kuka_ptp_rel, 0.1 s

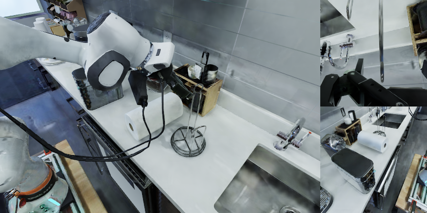R joints -13 -23 -8 -140 -10 163 8, 549 -210 331, 66 -25 -71, 37 93 1, 88. Camera 163 -527 698, 48 56 -68, 76 -65 0

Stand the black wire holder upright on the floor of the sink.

PTP_REL {A1 -0.06, A2 0.03, A3 0.07, A4 0.06, A5 0.08, A6 -0.04, A7 -0.06}
